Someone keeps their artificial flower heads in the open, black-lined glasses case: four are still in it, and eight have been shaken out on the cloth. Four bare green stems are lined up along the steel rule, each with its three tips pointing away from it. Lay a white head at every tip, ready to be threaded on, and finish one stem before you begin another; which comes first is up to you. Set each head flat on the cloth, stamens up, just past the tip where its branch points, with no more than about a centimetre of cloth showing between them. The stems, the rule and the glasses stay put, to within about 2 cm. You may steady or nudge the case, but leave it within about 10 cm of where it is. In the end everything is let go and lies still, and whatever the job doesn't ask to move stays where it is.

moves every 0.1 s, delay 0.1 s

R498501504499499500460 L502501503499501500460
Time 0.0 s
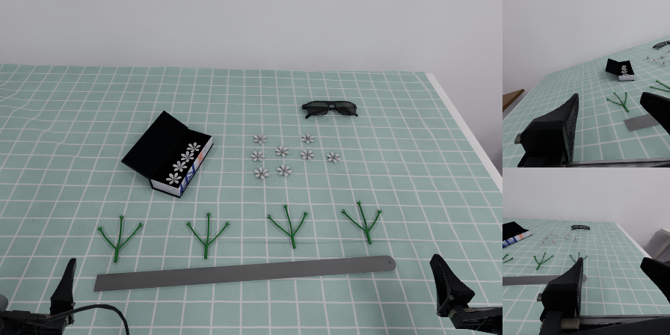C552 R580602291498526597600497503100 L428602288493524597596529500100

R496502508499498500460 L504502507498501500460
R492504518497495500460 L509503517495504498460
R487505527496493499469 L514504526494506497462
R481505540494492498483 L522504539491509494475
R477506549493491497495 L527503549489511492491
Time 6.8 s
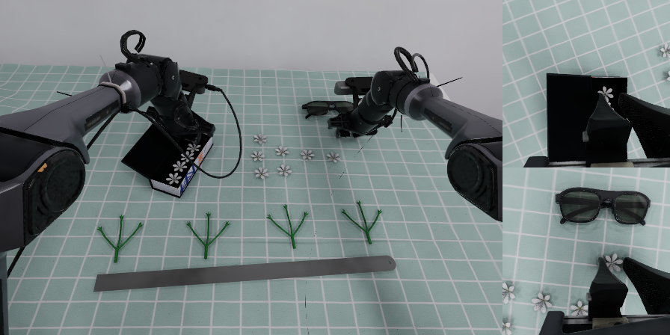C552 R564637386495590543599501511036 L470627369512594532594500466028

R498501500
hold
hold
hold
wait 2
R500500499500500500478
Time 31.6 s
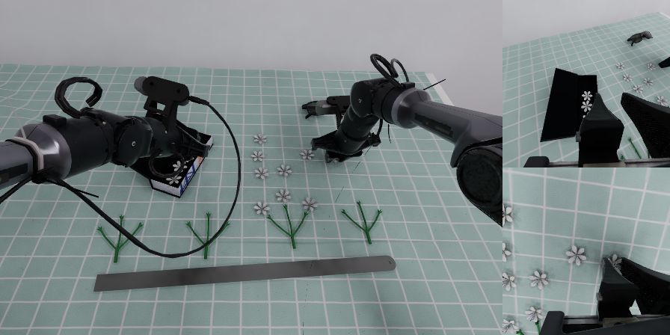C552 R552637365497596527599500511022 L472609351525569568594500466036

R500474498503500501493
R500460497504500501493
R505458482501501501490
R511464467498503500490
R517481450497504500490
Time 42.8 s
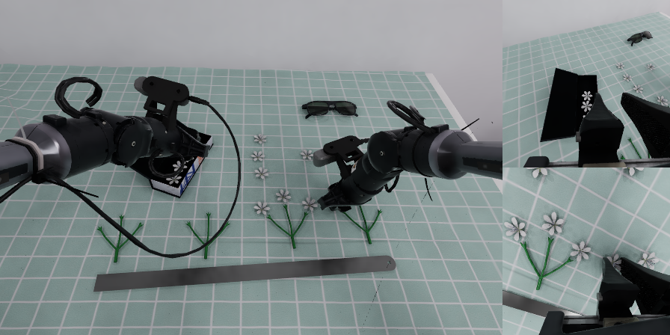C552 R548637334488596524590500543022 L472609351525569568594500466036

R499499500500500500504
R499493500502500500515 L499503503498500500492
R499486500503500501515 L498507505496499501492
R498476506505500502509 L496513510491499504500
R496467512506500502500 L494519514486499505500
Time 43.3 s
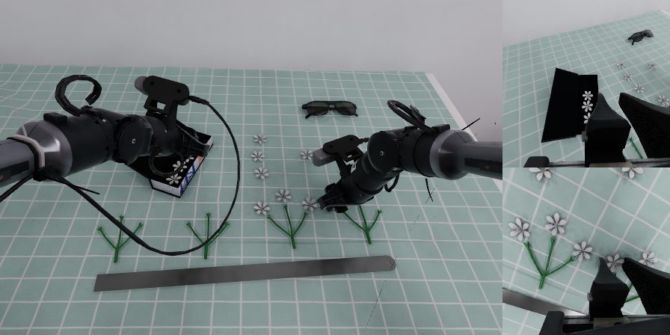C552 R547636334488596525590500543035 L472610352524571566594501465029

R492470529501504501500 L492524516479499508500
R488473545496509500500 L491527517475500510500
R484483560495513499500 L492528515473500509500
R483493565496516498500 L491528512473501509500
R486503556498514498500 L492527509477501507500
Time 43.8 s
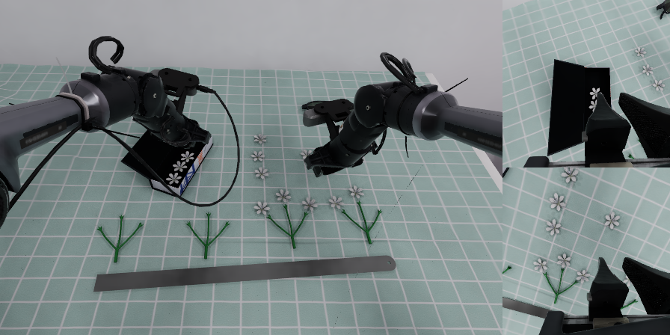C552 R541627351488596526594503534036 L469619359514589543594501466029

R489508546499511498500 L494526506481501505500
R495511527500506498500 L497521502488501502500
R499511514500503498500 L499516500493501500500
R502506506 L501509499497501499500
R502500504 L502504499
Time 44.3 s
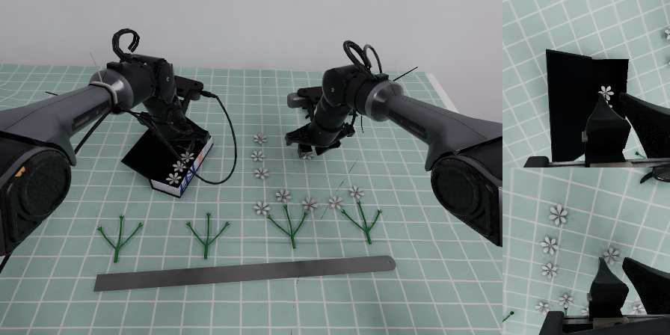C552 R537633365492596525597502523036 L467627362509596525594500465029

R502495504 L502502500
R502494504 L501502500
R502494504 L501502500
R502494504 L502502500
R502495503 L501502500
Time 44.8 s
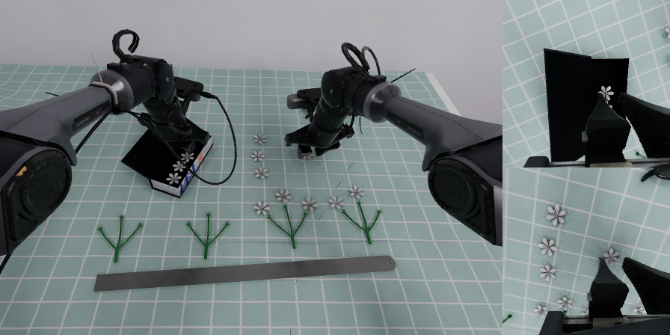C552 R537633365493596525597501522036 L467627362510596525594500465029

R501497501
hold
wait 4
R499506501
R499514502
R499516502
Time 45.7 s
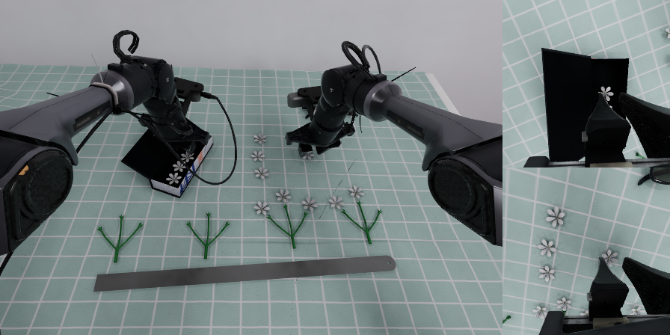C552 R537633366493596526597501522036 L467628362510596525594499465029

R499518502
R499515501
R500512499
R500509499
R500508499
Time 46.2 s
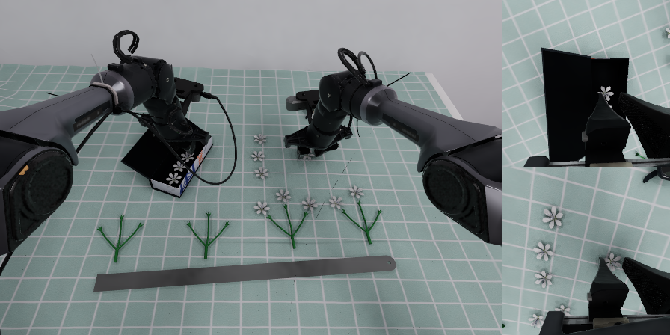C552 R537636367493596527597501522036 L467628362510596524594499465029

R500507499
R500507499
R500506499
R500505499
R500503499
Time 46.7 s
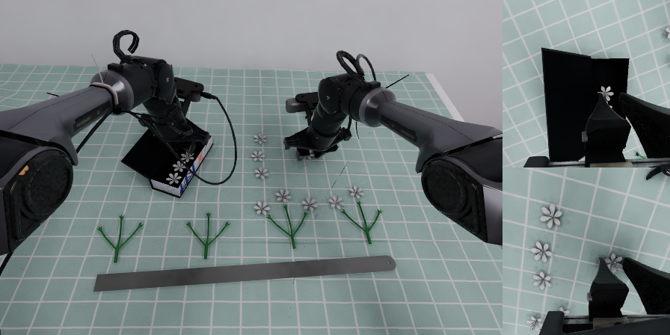C552 R537637367493596526597501522036 L467628362510596524594499465029

hold
hold
hold
hold
R500500499500500500479
R500499499500500500479
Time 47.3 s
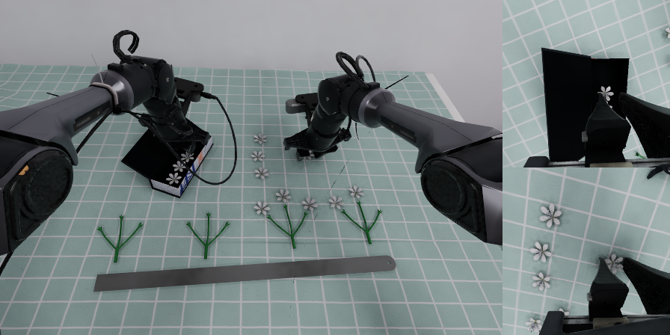C552 R537637367493596527597500523031 L467628362510596524594499465029

R500492499501500500489
R499486499501500501493
R502477494501500501493
R505467490501501501493
R522469478499509500490
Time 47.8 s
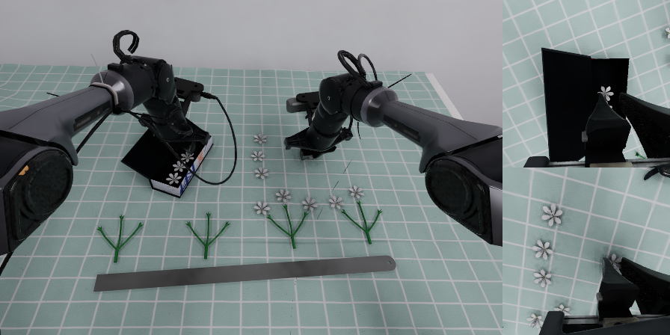C552 R537635366493596527597500523022 L467628362510596524594499465029

R538475469498518500490
R554485458498529500490
R563491452499535500490
R563494451502537500490
R561497452503536501490
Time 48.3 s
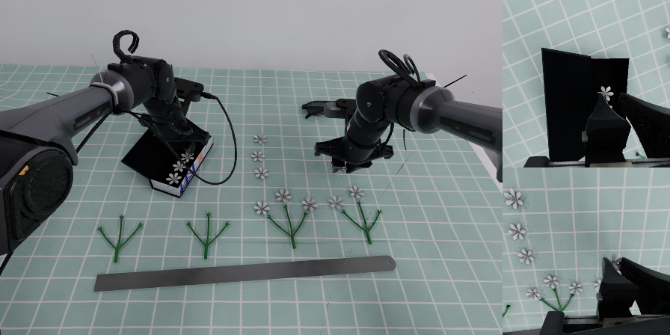C552 R554628348503597524600499491022 L467628362510596524594499465029

R551501462503529501490
R542504471503523501490
R526507485503513501490
R515508496503507501490
R507504502503502501490
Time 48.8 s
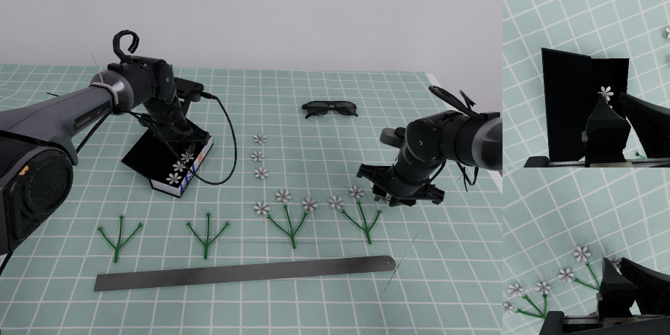C552 R572631333511597522591500458022 L467628362510596524594499465029

R504499504
R503498503
R503497503
R503497503
R503497503
R502497502
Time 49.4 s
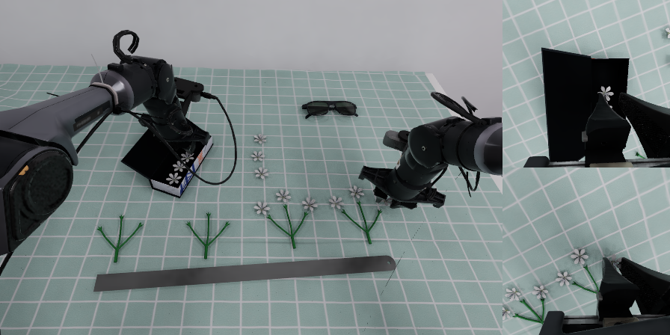C552 R573632333510597524590501457022 L467628362510596524594499465029

R501497502
R500497502
R500498502
R500498502
R500498502
R499498502
R499498501
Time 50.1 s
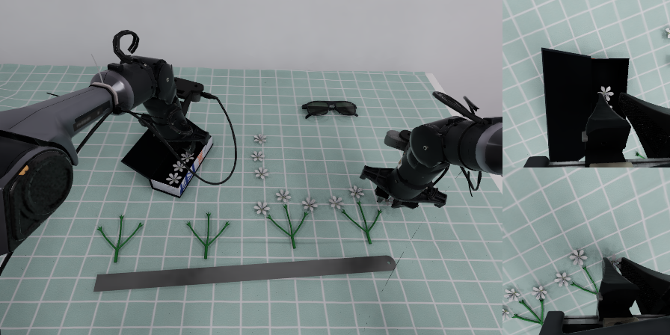C552 R573632333510597524590501457022 L467628362510596524594499465029

hold
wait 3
R500508501 L501508500
R501516502 L502517500
R501518502 L502522500
R502519500 L502526500
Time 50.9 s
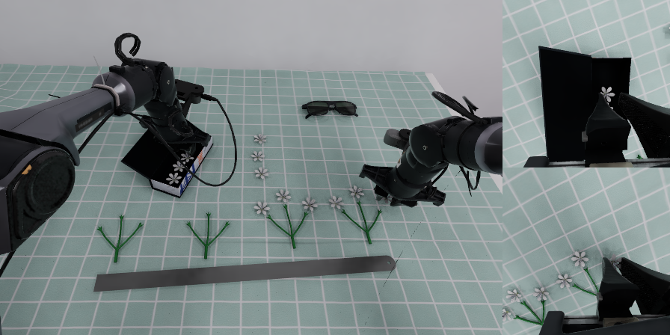C552 R573633335510596526590502457022 L467630362510597524594499465029

R502515497 L502521500
R502512496 L503515500
R502509496 L502508500
R502508495 L502504500
R502508495 L502504499
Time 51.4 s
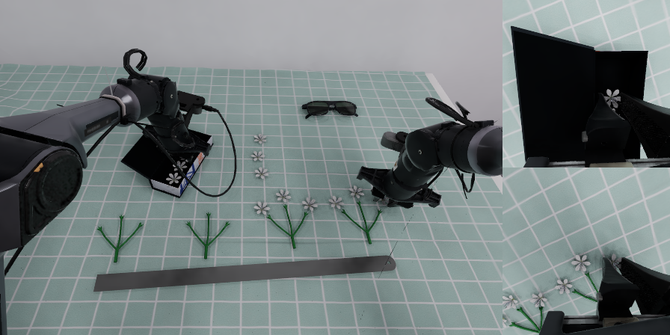C552 R573635336510596526590502458022 L467636362510597524594499465029

R502508495 L502504499
R502507496 L502503499
R501504498 L502503499
R501502499 L502503499
L501502499
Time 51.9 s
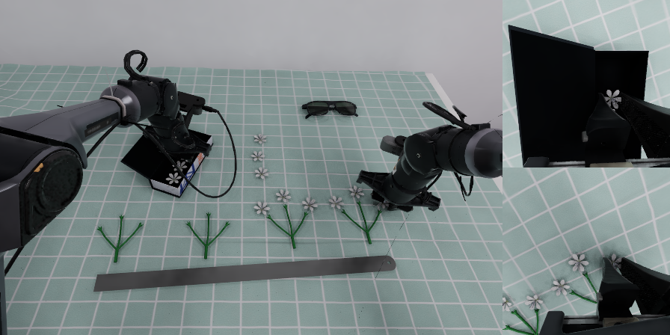C552 R573637334510596525590501457022 L467636362510596524594499465028

L501502499
L501502499
L501502499
hold
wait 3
R500494500501500500515 L501501499500500500486
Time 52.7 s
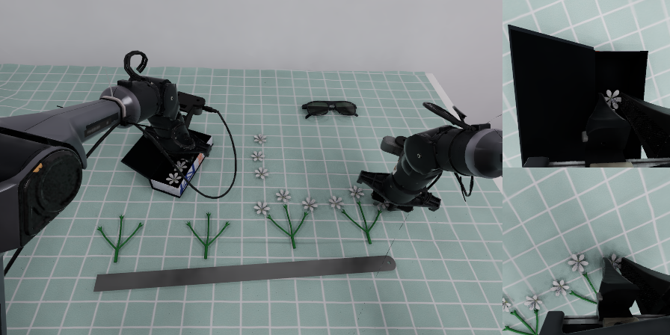C552 R574637334510596525590501457022 L467637362510596525594499465028

R499489500503500500515 L501500499500500500486
R500477500505499500510 L501493499499500500493
R501465501507499500500 L501485499499500500493
R510465502503492498500 L502469496499500500493
R519470501498487496500 L503452495
